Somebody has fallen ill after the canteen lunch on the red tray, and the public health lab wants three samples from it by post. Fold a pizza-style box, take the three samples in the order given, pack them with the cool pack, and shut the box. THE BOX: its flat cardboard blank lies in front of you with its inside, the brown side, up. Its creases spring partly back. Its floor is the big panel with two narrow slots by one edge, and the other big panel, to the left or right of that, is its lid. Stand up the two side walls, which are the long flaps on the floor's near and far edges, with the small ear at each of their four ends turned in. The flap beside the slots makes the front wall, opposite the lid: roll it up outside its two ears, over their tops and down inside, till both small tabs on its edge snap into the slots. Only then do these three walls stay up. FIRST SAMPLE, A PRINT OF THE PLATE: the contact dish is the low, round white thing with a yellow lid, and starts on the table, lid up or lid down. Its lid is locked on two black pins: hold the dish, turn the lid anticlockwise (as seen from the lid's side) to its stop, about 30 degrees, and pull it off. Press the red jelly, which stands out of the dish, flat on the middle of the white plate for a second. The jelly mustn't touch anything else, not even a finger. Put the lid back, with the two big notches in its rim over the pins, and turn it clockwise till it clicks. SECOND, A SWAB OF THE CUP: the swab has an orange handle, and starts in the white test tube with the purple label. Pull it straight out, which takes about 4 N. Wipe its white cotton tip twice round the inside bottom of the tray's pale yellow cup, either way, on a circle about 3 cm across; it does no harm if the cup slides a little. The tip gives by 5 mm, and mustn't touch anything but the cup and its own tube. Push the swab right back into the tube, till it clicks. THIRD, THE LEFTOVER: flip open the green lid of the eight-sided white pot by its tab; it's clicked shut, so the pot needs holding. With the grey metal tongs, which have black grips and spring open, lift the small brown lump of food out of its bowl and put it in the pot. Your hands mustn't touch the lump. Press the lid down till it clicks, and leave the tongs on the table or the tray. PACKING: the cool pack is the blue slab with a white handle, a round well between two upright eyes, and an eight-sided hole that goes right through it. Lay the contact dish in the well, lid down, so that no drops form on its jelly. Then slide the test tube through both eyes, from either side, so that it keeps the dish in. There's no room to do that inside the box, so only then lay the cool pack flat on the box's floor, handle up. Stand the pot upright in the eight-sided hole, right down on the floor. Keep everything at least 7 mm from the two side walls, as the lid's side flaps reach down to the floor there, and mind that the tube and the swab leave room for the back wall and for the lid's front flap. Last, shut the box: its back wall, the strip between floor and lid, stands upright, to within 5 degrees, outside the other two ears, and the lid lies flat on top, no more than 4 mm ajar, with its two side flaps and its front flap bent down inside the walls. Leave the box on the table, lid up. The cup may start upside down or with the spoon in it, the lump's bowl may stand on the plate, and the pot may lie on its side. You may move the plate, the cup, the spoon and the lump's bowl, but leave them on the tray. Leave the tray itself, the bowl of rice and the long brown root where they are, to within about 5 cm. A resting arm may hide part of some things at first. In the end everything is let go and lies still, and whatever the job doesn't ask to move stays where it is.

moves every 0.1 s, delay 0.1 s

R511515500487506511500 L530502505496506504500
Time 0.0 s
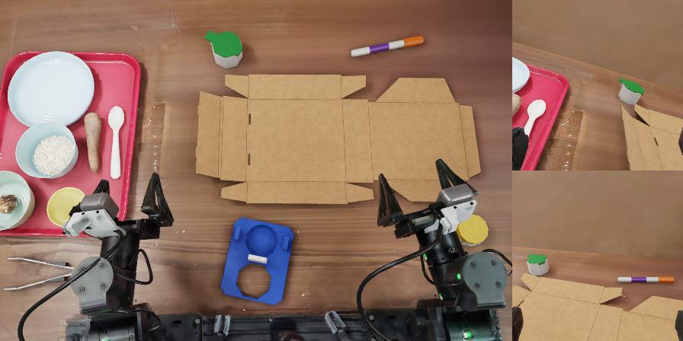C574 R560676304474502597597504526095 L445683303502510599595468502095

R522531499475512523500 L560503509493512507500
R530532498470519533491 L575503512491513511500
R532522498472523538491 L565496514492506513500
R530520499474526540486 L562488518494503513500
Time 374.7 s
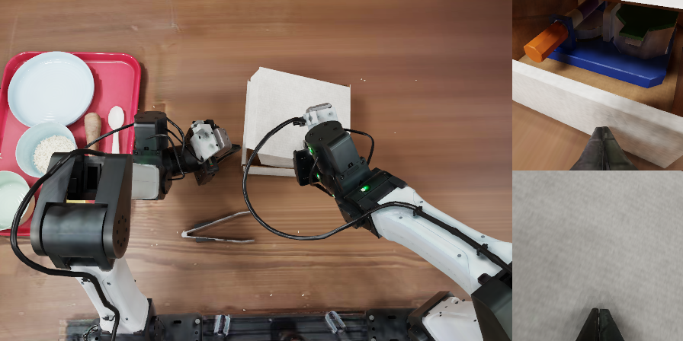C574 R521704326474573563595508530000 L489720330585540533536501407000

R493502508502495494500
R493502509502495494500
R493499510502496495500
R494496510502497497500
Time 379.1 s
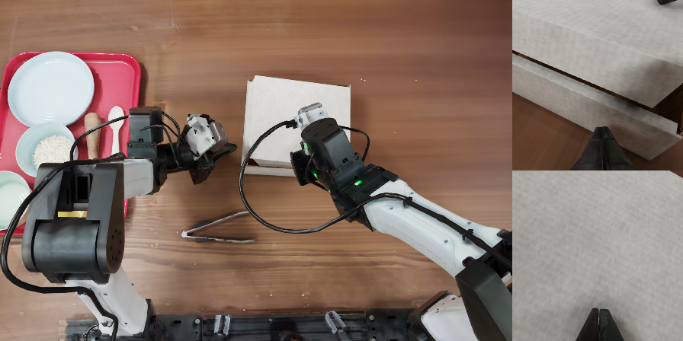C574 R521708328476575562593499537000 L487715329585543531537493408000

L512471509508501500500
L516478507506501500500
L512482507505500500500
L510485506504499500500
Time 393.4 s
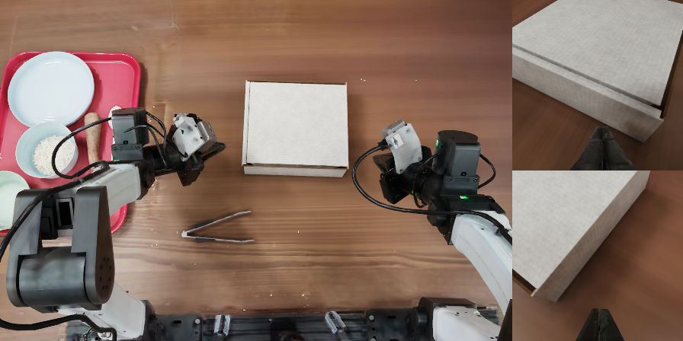C574 R556708319460572557585505553002 L481710327581546536544494410000

R519452496496522495513 L470484486489479508500
R519452495495523495510 L470487483488478508500
R519451494495524494522 L470488483488478507514
R519451493496524494515 L469489483488477507505
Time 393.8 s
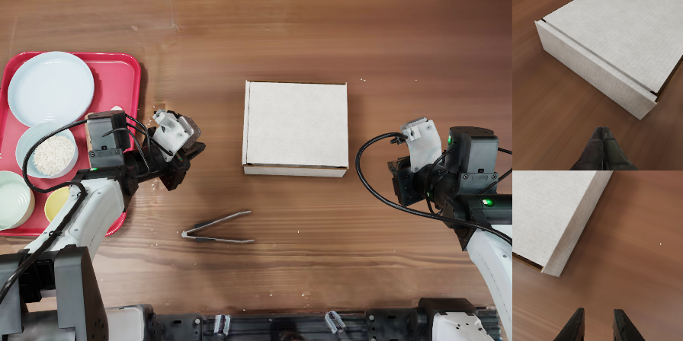C574 R562697313475581553593506535021 L472702324568557545561489421002

R520451493496524494521 L469490483489477506505
R520452492496525494515 L469490484490476506500
R515463498500518495521 L469490485490476506510
R509475504504512497515 L470489485490476506507
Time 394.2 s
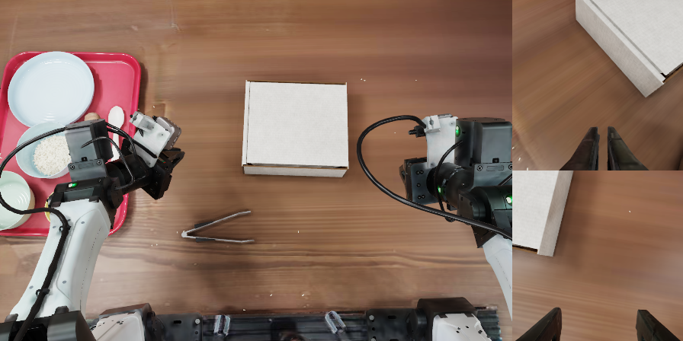C574 R567686308491588547599503515049 L462698318553567551578485439008

R505485504504507498507 L469486488492475506510
R502487503503504498500 L468481492494475506507
R501487503503502499500 L467478494496474507511
R500486503503501499500 L467479493496474507508
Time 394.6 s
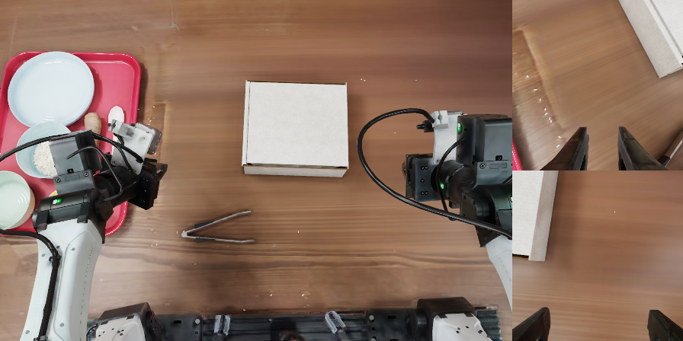C574 R568684308496588547600501508060 L454695313537577553590484460021

R500489503503501499500 L467479492496473507510
R500493502 L466479491496473506507
R500496501 L466479491497473507510
R500497500 L466478490498473507507
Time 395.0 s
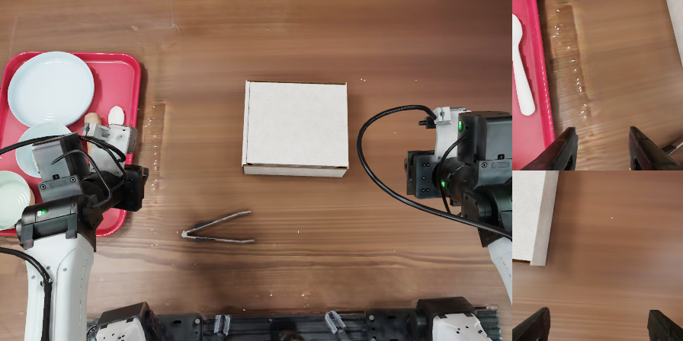C574 R568681309497587549600500506060 L445690309519583553598488484034

L467479490498474507511
L470480492499476506508
L474483493500479506500
L482487496501485505500
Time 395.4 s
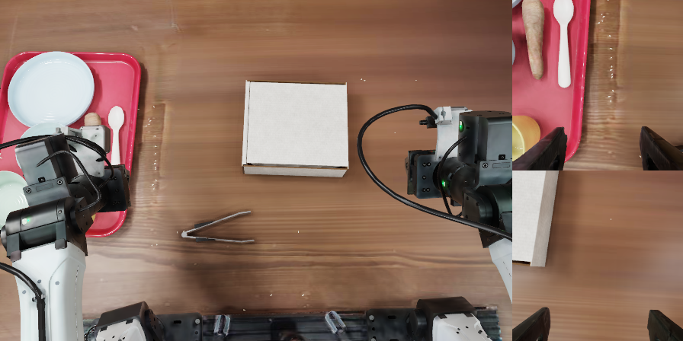C574 R568680309497587550600500506060 L437686305503586551600493507046

L484488496502487504507
L485488496502489504507
L486487496502489504500
L487487497502490504500
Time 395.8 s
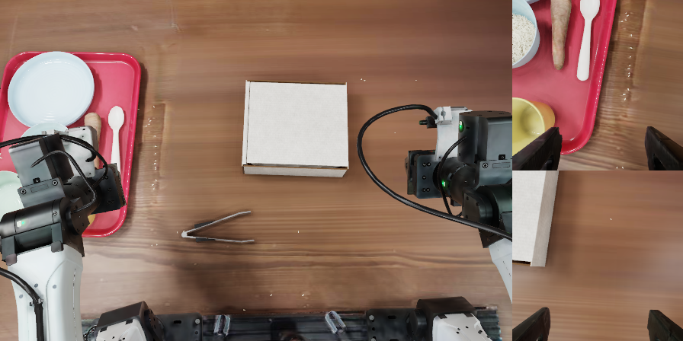C574 R568680309497587550600500506060 L433685304495587549598496517053

L488487497502490504500
L488488496502491503500
L488488496502491503500
L490489497502493503500
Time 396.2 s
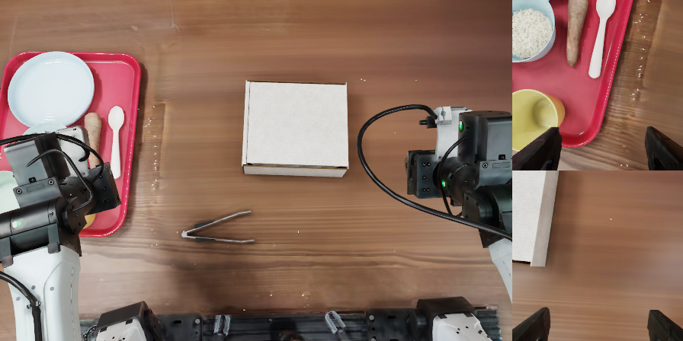C574 R568680309497587550600500506060 L430683302490588547597498524053

L493490499503495503507
L495492500503496502507
L496493500503496502500
L496493500503497502500
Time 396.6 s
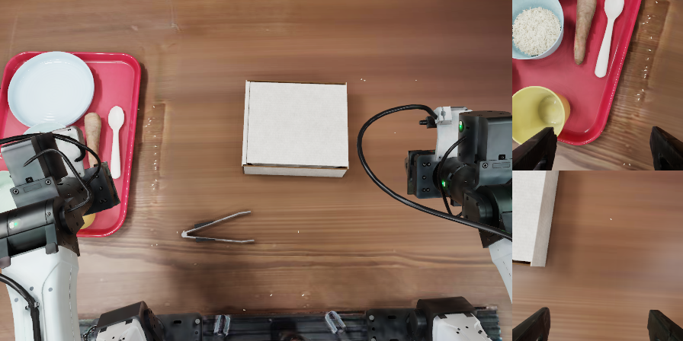C574 R568680309497587550600500506060 L429682302488588546596499527059

L497493500503497502500
L498493500503498501500
L498495501
L499497501
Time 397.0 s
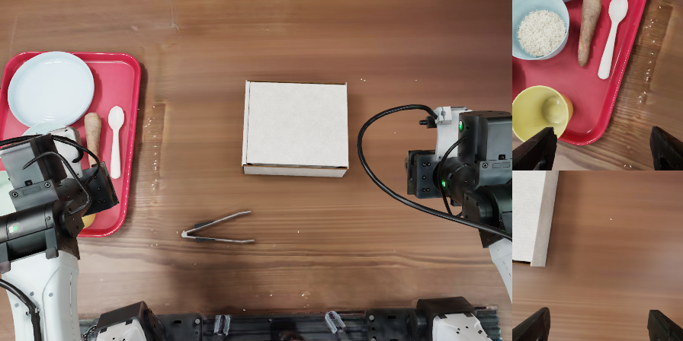C574 R568680309497587550600500506060 L429681302486587548596500529059

hold
hold
hold
hold
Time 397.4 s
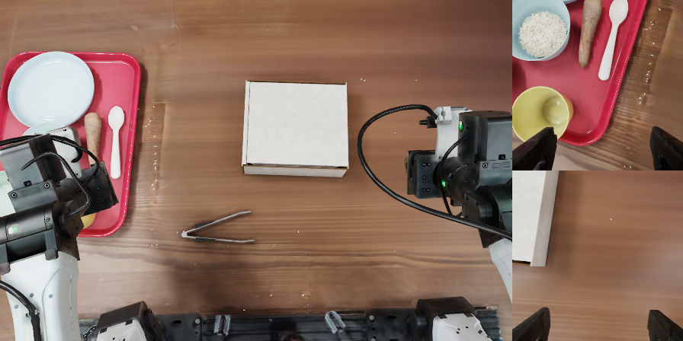C574 R568680309497587550600500506060 L428681302486587548596500529059

hold
hold
hold
hold
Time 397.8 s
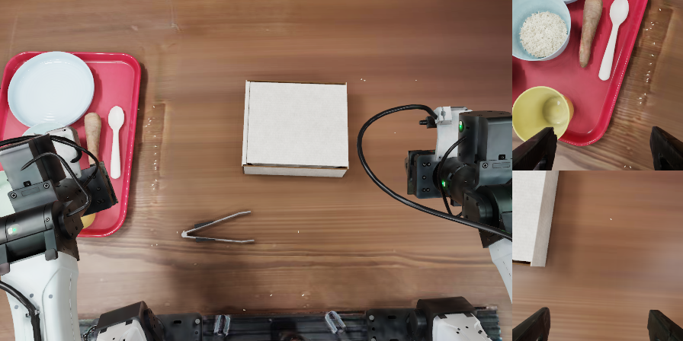C574 R568680309497587550600500506060 L428681302486587548596500530059

hold
hold
hold
hold
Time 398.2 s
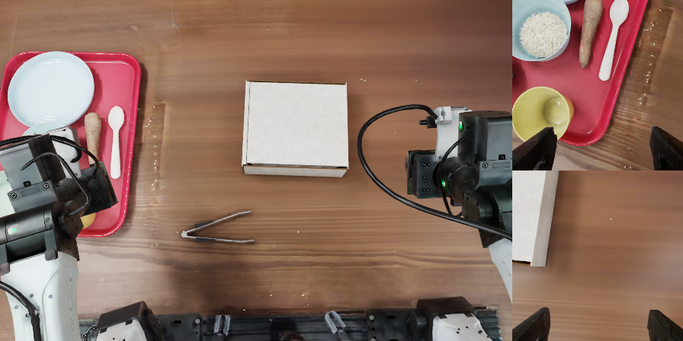C574 R568680309497587550600500506060 L428681302485586548596500530059

done
